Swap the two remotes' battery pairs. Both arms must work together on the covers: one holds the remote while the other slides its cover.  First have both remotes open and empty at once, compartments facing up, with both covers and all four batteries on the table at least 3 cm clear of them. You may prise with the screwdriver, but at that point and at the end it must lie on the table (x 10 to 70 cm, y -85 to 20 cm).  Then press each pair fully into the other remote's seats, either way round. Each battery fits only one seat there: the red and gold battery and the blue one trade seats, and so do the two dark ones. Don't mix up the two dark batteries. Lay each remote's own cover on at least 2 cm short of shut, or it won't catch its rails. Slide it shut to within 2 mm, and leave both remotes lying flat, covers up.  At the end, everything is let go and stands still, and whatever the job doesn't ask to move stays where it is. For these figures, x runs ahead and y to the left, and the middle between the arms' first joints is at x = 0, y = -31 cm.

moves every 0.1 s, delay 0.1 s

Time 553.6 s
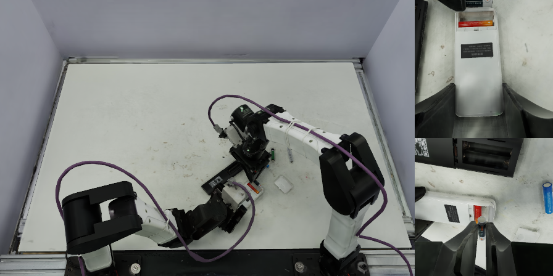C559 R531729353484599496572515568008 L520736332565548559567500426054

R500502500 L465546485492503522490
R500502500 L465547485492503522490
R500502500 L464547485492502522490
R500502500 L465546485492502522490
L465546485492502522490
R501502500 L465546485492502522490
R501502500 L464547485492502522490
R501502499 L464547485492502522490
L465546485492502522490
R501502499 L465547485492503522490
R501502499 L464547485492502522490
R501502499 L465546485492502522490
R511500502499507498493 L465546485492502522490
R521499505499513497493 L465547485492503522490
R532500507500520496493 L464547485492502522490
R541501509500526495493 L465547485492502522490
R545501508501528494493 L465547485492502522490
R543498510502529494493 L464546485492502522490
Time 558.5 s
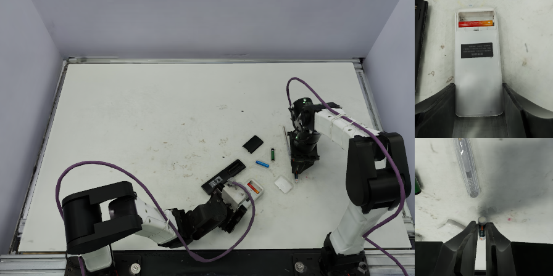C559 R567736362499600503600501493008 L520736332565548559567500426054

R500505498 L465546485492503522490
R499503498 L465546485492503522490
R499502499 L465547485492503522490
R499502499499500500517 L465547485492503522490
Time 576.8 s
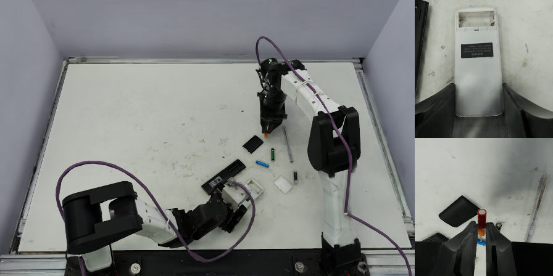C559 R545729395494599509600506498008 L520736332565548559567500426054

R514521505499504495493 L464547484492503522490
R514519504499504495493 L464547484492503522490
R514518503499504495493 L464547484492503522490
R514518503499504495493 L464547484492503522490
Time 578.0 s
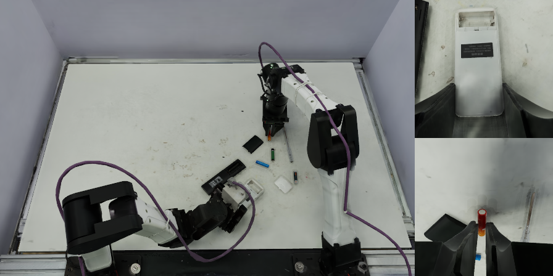C559 R549736396499600508600501494008 L520736332565548559567500426054

R499498500 L464546484492503522490
R499498500 L464547484492503522490
R499498500 L464547484492503522490
R499498500 L464547484492503522490
R499498500 L464546484492503522490
R499498500 L464546484492503522490
R499498500 L464547484492503522490
R499498500 L464547484492503522490
R499498500 L464546484492503522490
R499498500 L464547484492503522490
R499498500 L464547484492503522490
R499498501 L464547484492503522490
R499498501 L464547484492503522490
R499501500500500500493 L464547484492503522490
R499505499 L464547484492503522490
R499506498498500500493 L464547484492503522490
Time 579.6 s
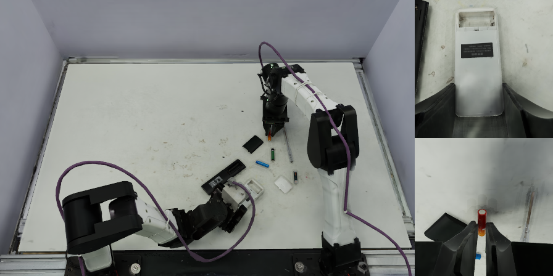C559 R549736396499600508600501494008 L520736332565548559567500426054

R499506498 L464547484492503522490
R500506499 L464547484492503522490
R500506499 L464547485492503522490
R499506499 L464546485492503522490
R499505498499500500517 L464547484492503522490
R500503499499500500517 L464547484492503522490
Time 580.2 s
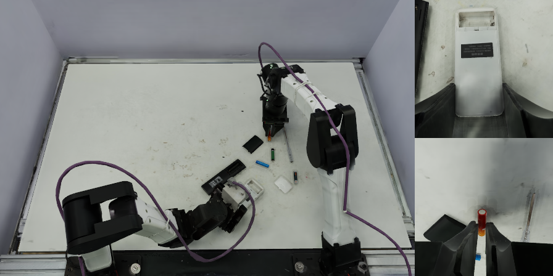C559 R549737396500600507600501493009 L520736332565548559567500426054

R500501499500500500515 L464547484492503522490
L464547484492503522490
L464547484492503522490
L464546484492503522490
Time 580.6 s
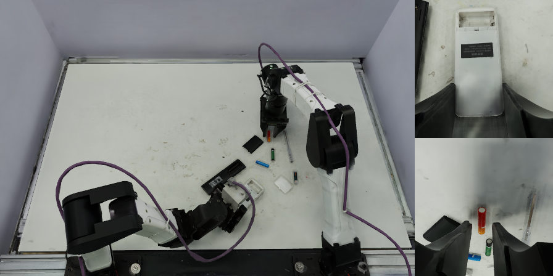C559 R549737396500600507600501494024 L520736332565548559567500426054

L464546484492503522490
L464547485492503522490
L464547484492503522490
L464547484492503522490
L464547484492503522490
L464547484492503522490
L464546485492503522490
L464547485492503522490
L464547484492503522490
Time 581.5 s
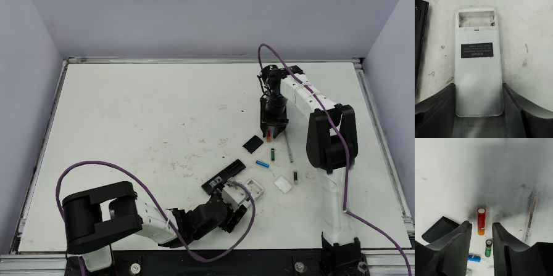C559 R549737396500600507600501494024 L520736332565548559567500426054

L465546484492503522490
L465546484492503522490
L464547484492503522490
L464547484492503522490
R500487500 L464547484492503522490
R500475500 L464547484492503522490
R497475494500492500500 L464547485492503522490
R494477490501484500500 L464547484492503522490
R493483484501477500500 L464546484492503522490
R491485480502472500500 L464547484492503522490
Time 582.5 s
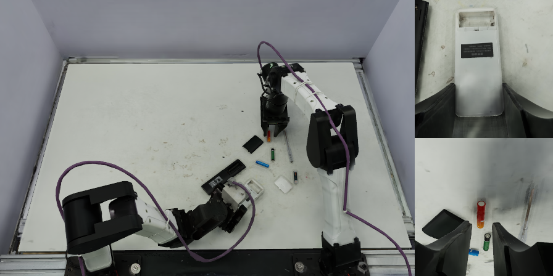C559 R550735394500600506600500498024 L520736332565548559567500426054

R489486480502469500500 L464547484492503522490
R489488483503468501500 L464547484492503522490
R489489486504468501500 L464547484492503522490
R490491485504468501500 L464547485492503522490
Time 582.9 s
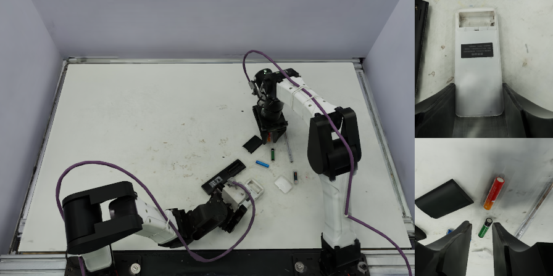C559 R547733386499600504596500528024 L520736332565548559567500426054

R490490486504468502500 L464547484492503522490
R489490487505467502500 L464547484492503522490
R489490487505467502500 L464547484492503522490
R489491487505467502500 L464547484492503522490
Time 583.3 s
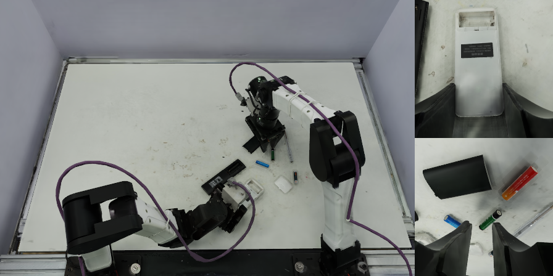C559 R545733380498600504584500554024 L520736332565548559567500426054

R488491487504468502500 L464547484492503522490
R488491487504468503500 L464547484492503522490
R488492487504469502500 L464547484492503522490
R489493488504471502500 L464547484492503522490
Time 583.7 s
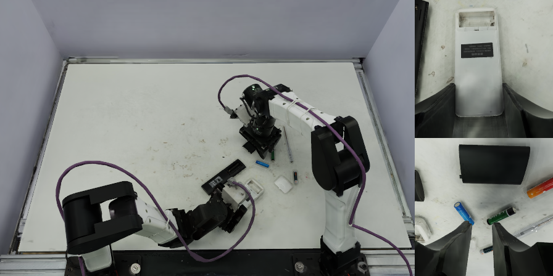C559 R542733374496600504566500575024 L520736332565548559567500426054

R490493492504476502500 L464547484492503522490
R492496496503481503500 L464547484492503522490
R494499499503486503500 L464547484492503522490
R494502499502488502500 L464547484492503522490
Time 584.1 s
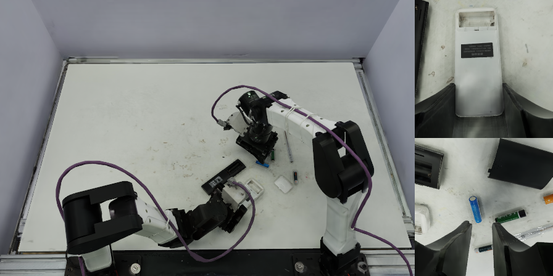C559 R541733371494600504552500586024 L520736332565548559567500426054

R494503498502489502500 L464547484492503522490
R492502498503490502500 L464547484492503522490
R493501499503491502500 L464547484492503522490
R493497501503493503500 L464546484492503522490
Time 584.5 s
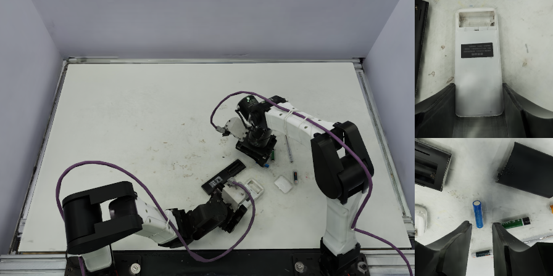C559 R541736369494600503546500589024 L520736332565548559567500426054

R494494503503495503500 L464547484492503522490
R495493503502496503500 L464547484492503522490
R495493502502497502500 L464547484492503522490
R496493501501497502500 L464547484492503522490
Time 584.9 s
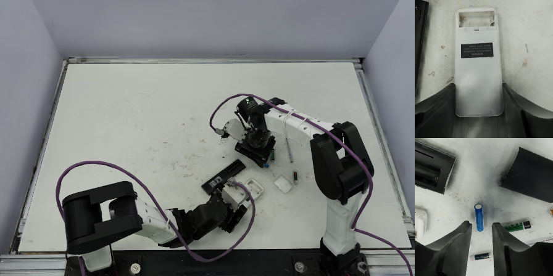C559 R540736370493600504544499590024 L520736332565548559567500426054

R496494501501497502500 L464546484492503522490
R497495501 L464547484492503522490
R498497501 L464546485492503522490
L464547484492503522490
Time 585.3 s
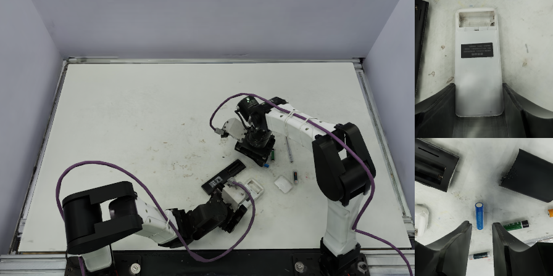C559 R540735370492600505542499591024 L520736332565548559567500426054

L464547484492503522490
L464547484492503522490
R500503499499501499500 L464547484492503522490
R501506498498501498500 L464547484492503522490
R502508497497501498500 L464546485492503522490
R503509497497501498500 L464547484492503522490
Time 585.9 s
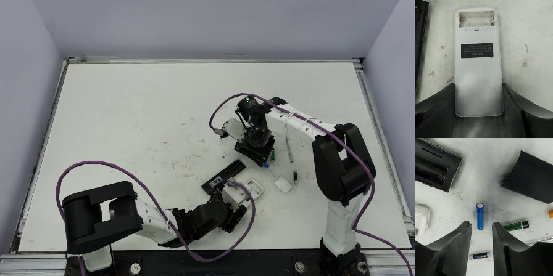C559 R539734370491599505541499591024 L520736332565548559567500426054

R504511497496501497500 L464547484492503522490
R504514496495501497500 L464547484492503522490
R505517496495501496500 L464546485492503522490
R504516496495501497500 L464547484492503522490
R504515497495501497500 L464547484492503522490
R504513497496501497500 L464547484492503522490
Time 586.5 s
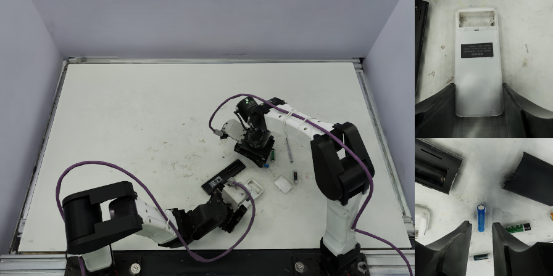C559 R539736369492600504541500591024 L520736332565548559567500426054

R504512497496501497500 L464547485492503522490
R503511498497501497500 L464547484492503522490
R503511498497501497500 L464547484492503522490
R503510498497501498500 L464547484492503522490
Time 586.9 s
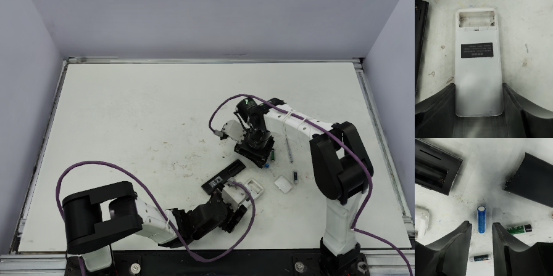C559 R540737369493600502541501591024 L520736332565548559567500426054

R503506499 L464547484492503522490
R502501501 L464547484492503522490
R501499501 L464547484492503522490
R501499501 L464547485492503522490
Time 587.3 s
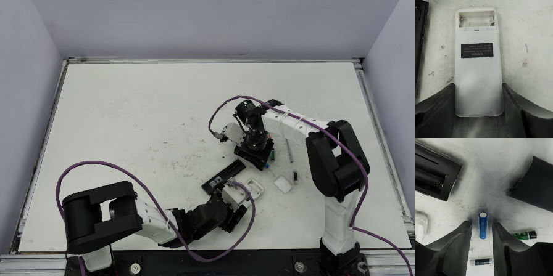C559 R540739368494600500541502591024 L520736332565548559567500426054

L464547484492503522490
L464546484492503522490
L464547484492503522490
R500499500500500500476 L464546484492503522490
R500499500500500500476 L464546485492503522490
R500499500500500500486 L464547484492503522490
R500499500500500500491 L464547484492503522490
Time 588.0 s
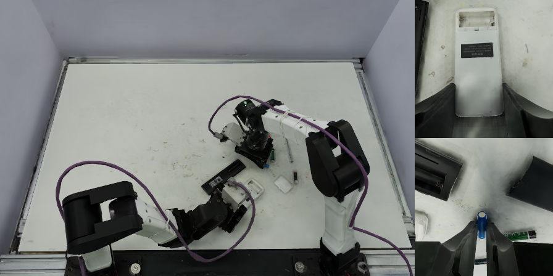C559 R540739368494600500541502591009 L520736332565548559567500426054

R500499500500500500491 L464547484492503522490
R500500500500500500491 L464546484492503522490
L464547484492503522490
L464547484492503522490
L464547484492503522490
L464547484492503522490
L464547485492503522490
L464546484492503522490
L464547484492503522490
L464547484492503522490
R500491500 L464547484492503522490
R500483500 L464547484492503522490
R500475501 L464547484492503522490
R500470500 L464547484492503522490
R496475487501507500491 L464547484492503522490
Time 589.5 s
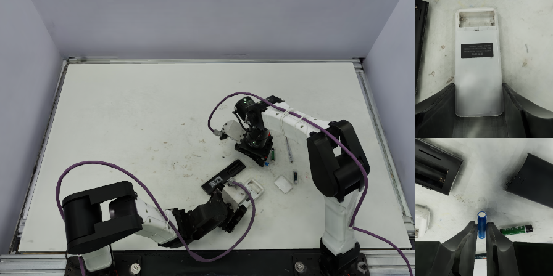C559 R539735369494600500541503591009 L520736332565548559567500426054

R491481474501513501491 L464547484492503522490
R486486463501519502491 L464547484492503522490
R484490458501521502491 L464546484492503522490
R488494469501517502491 L464547484492503522490
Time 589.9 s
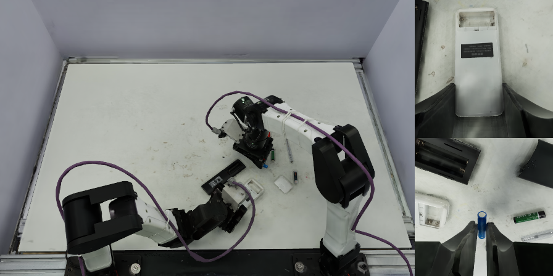C559 R536730361494600500551503586009 L520736332565548559567500426054

R489496476501517502491 L464547484492503522490
R490497481502516503491 L464547484492503522490
R491498480502515503491 L464547484492503522490
R490497481502512503491 L464546484492503522490
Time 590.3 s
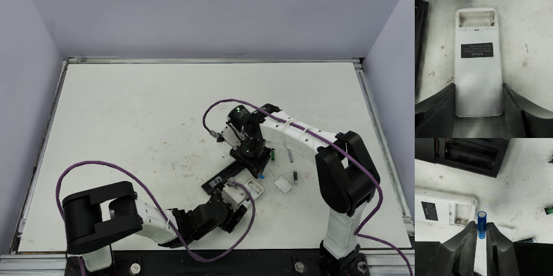C559 R534730354494600500563504578009 L520736332565548559567500426054

R492496488503509503491 L464547484492503522490
R494499492502508502491 L464547484492503522490
R496503492502506502491 L464547484492503522490
R497505491502505501491 L464547484492503522490
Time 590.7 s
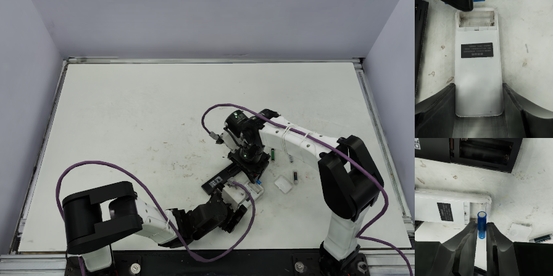C559 R532730352493600501569504573009 L520736332565548559567500426054

R497506491502505501491 L464547484492503522490
R496505492502505502491 L464547484492503522490
R496503495503504502491 L464547484492503522490
R498501497503503502491 L464547484492503522490
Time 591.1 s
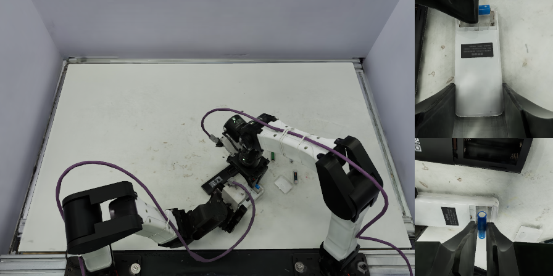C559 R531733349493600501571504570009 L520736332565548559567500426054

R498499498503502502491 L464546485492503522490
R499498498503501502491 L464547484492503522490
R499497498503501501491 L464547484492503522490
R500497498 L464547484492503522490
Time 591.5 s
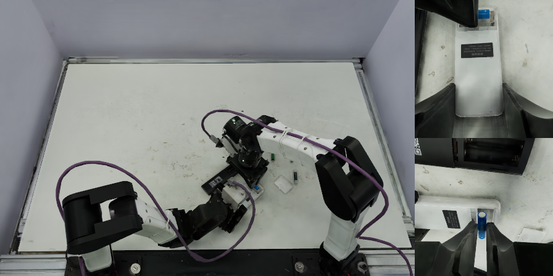C559 R531733349493600501572504569009 L520736332565548559567500426054

R499497499 L464547484492503522490
L464546484492503522490
L464547484492503522490
R501502500 L464547484492503522490
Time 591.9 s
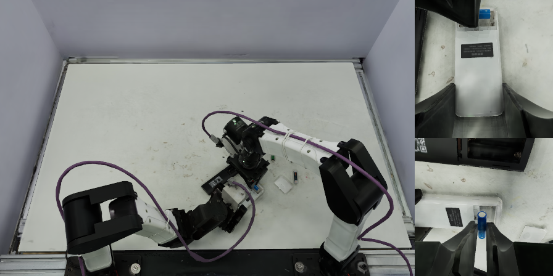C559 R530732349492600504573503569009 L520736332565548559567500426054

L464547484492503522490
L464546484492503522490
L464547484492503522490
L464547485492503522490
R501503499499500500491 L464547484492503522490
R501506498498500499491 L464547484492503522490
R502509498497500498491 L464547484492503522490
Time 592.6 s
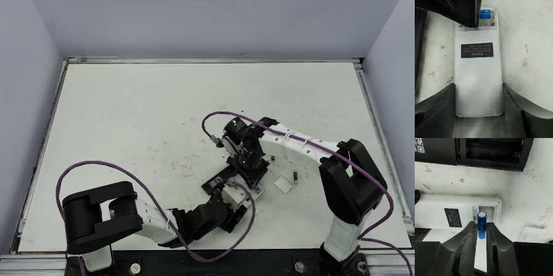C559 R531732349492600504573503569009 L520736332565548559567500426054

R502511497496500497491 L464546484492503522490
R502511497496500497491 L464547484492503522490
R502511497496500497491 L464547484492503522490
R502509498497500498491 L464547484492503522490
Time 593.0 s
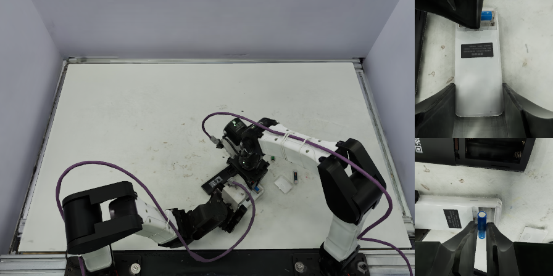C559 R531733348493600503573503569009 L520736332565548559567500426054

R501508498497500498491 L464547484492503522490
R501506498 L464546485492503522490
R501504499 L464547484492503522490
L464546484492503522490
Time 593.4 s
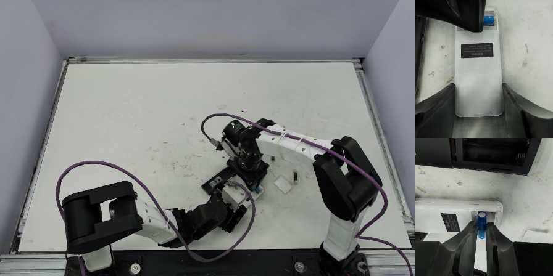C559 R531736348495600501573503569009 L520736332565548559567500426054

L464547484492503522490
L464547484492503522490
L464547484492503522490
L464547485492503522490
R499499501 L464547484492503522490
R498499502 L464546484492503522490
R498499502 L464547484492503522490
R498499502 L464546485492503522490
R498499502 L464547484492503522490
R498499502 L464547484492503522490
R498499502 L464547484492503522490
R499499502 L464547484492503522490
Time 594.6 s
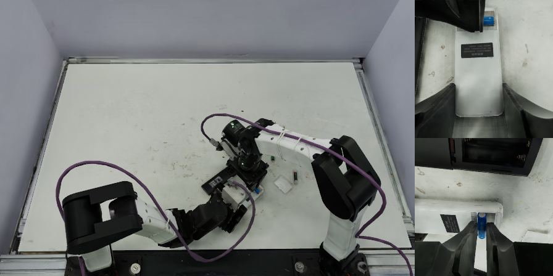C559 R531736348495600500573503569009 L520736332565548559567500426054

L464546484492503522490
L464547485492503522490
L464547484492503522490
L464547484492503522490
R499499500500499501514 L464547484492503522490
R499500500500499501505 L464547484492503522490
L464547485492503522490
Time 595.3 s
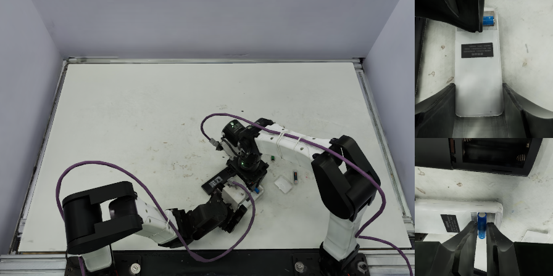C559 R531735348496600500573503569018 L520736332565548559567500426054

L464546484492503522490
L464546484492503522490
L464547484492503522490
L464547485492503522490
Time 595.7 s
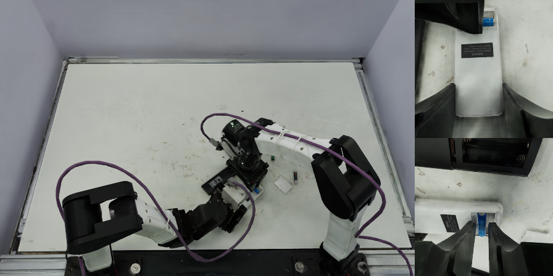C559 R531735348495600500573504569014 L520736332565548559567500426054

L464547484492503522490
L464547484492503522490
L464547484492503522490
L464546484492503522490
L464546485492503522490
L464547484492503522490
L464547484492503522490
L464547484492503522490
L464547484492503522490
L464547484492503522490
L464547484492503522490
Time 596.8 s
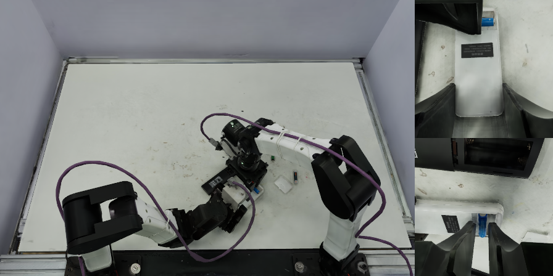C559 R531735348494600500572504569014 L520736332565548559567500426054

L464546484492503522490
R501495500 L464547484492503522490
R501491500 L464546485492503522490
R500485501502501500500 L464547485492503522490
R498480504505502500500 L464547484492503522490
R497480505505502501500 L465546484492503522490
R497482506505502501500 L464547484492503522490
R498487504504502500500 L464547484492503522490
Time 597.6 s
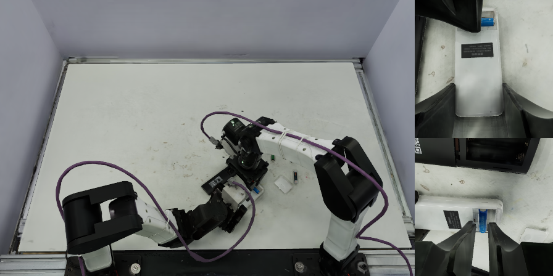C559 R531733349493600502572504569014 L520736332565548559567500426054

R500491503503502499500 L464547484492503522490
R500492502502502499500 L464547484492503522490
R500492502502502499500 L464546484492503522490
R499492502502502499500 L464547485492503522490
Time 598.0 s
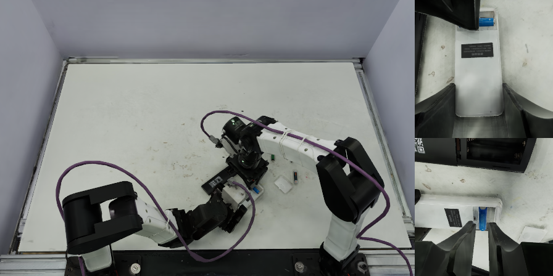C559 R531732349494600502572503569014 L520736332565548559567500426054

R499494502 L464547484492503522490
R500496501 L464547484492503522490
L464547484492503522490
L464547484492503522490
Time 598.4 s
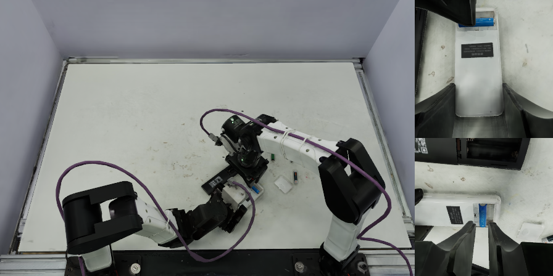C559 R530730349494600504573502568014 L520736332565548559567500426054

L464546484492503522490
L464547484492503522490
L464547484492503522490
R500501501500499501486 L464546485492503522490
R500501501500499500486 L464546484492503522490
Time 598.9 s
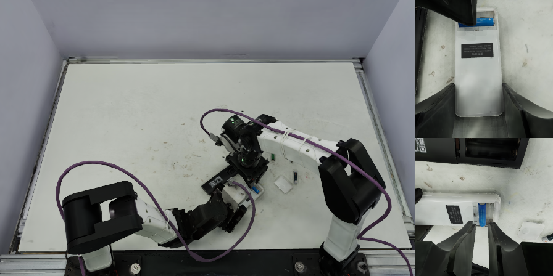C559 R530730349494600504573501568007 L520736332565548559567500426054

R500501500500499500493 L464547484492503522490
L464547484492503522490
L464547484492503522490
L464547484492503522490
L464547484492503522490
L464547484492503522490
L464547484492503522490
L464547484492503522490
L464546484492503522490
L464547484492503522490
L464547484492503522490
L464547484492503522490
R501506498498500499500 L464546485492503522490
R502512497496500497500 L464547484492503522490
R503515497496500497500 L464547484492503522490
R504517496495500496500 L464546484492503522490
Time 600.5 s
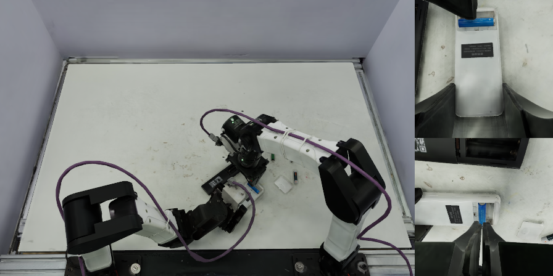C559 R531731349495600503573501568000 L520736332565548559567500426054

R503523496495500496500 L464547484492503522490
R503526496495500496500 L464547484492503522490
R503527497496500497500 L464547484492503522490
R503526496496501497500 L464547484492503522490
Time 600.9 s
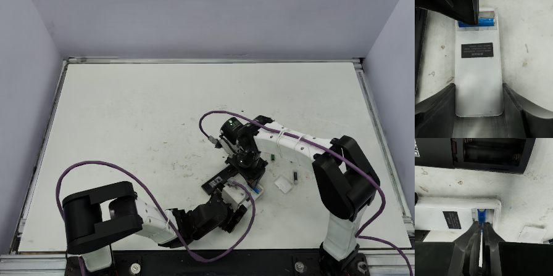C559 R531734349497600501573502568000 L520736332565548559567500426054

R503524496497500497500 L464546484492503522490
R504525496496501497500 L464547484492503522490
R504525495496501497500 L464547484492503522490
R504528495496501497500 L464546484492503522490
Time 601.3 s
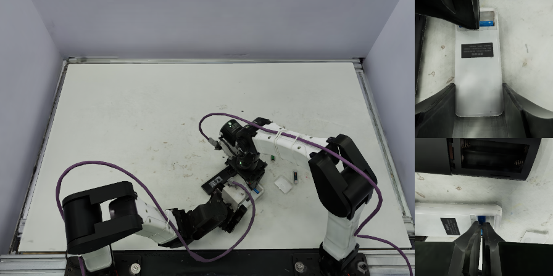C559 R531736349497600501573502568000 L520736332565548559567500426054

R504530495496501497500 L464547484492503522490
R505530495496500497500 L464547484492503522490
R505530495496501497500 L464547484492503522490
R504530495496501497500 L464547485492503522490
R504530495496500497500 L464547484492503522490
R504530495496500497500 L464547484492503522490
R505530495496501497500 L464546484492503522490
R505530495496501497500 L464547484492503522490
R504530495496501497500 L464547484492503522490
R504530495496500497500 L464547484492503522490
R504530495496500497500 L464547484492503522490
R503514496497501498500 L464547484492503522490
R502498497498501499500 L464547484492503522490
R502487497 L464547484492503522490
R502476497 L464546485492503522490
R507477508500508500514 L464547484492503522490
R513482519502516501507 L464547484492503522490
R519490525502522501508 L464547484492503522490
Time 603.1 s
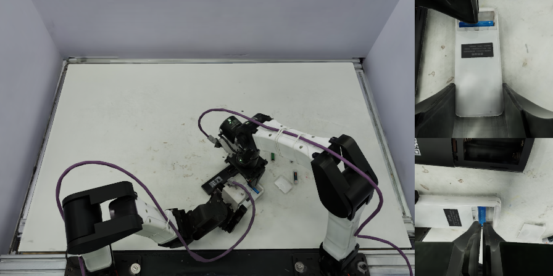C559 R531731350497600501574502567010 L520736332565548559567500426054

R523496530502527501500 L464547484492503522490
R521497532502529501505 L464547484492503522490
R519500531502529501500 L464547484492503522490
R518502532502529500507 L464547484492503522490
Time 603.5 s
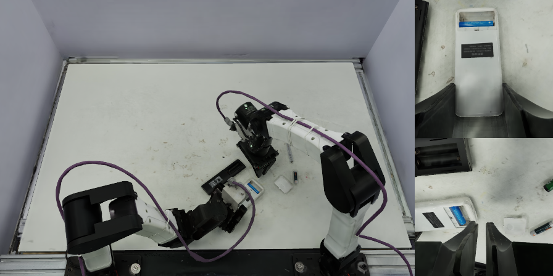C559 R538728359495600505588502547010 L520736332565548559567500426054

R519506531501529499505 L464547484492503522490
R520508532500530499508 L464546484492503522490
R520507531501529500505 L464546484492503522490
R515506523500523500500 L464547484492503522490
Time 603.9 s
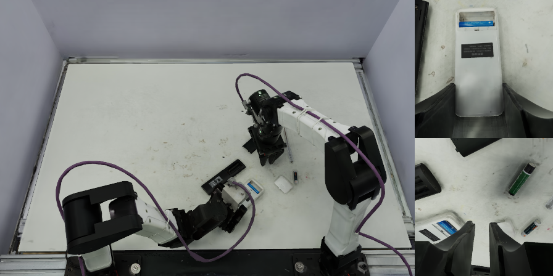C559 R543729367496600507597502526018 L520736332565548559567500426054

R513506521501521500500 L464547484492503522490
R510506521501519500500 L464547484492503522490
R511507521501519500500 L464546484492503522490
R511507519500516499500 L464547484492503522490
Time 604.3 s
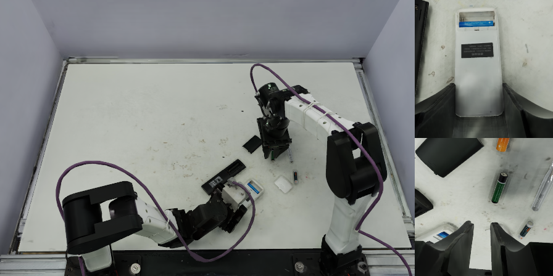C559 R547728372497600509600503509019 L520736332565548559567500426054

R508511515500513499506 L464547484492503522490
R505513512500510499506 L464547484492503522490
R505515509500509499500 L464546484492503522490
R506516510500508499500 L464547484492503522490
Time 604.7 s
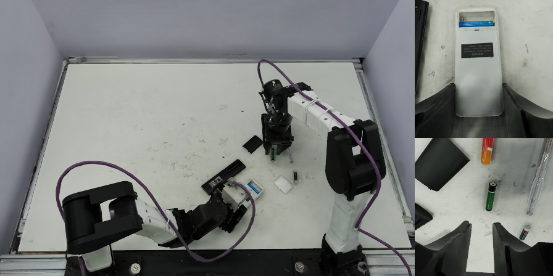C559 R548730375497600510600503500025 L520736332565548559567500426054

R507517510500508499500 L464547484492503522490
R507519509499508499500 L464547484492503522490
R506518507499507499500 L464546484492503522490
R505516505499506499500 L464547484492503522490
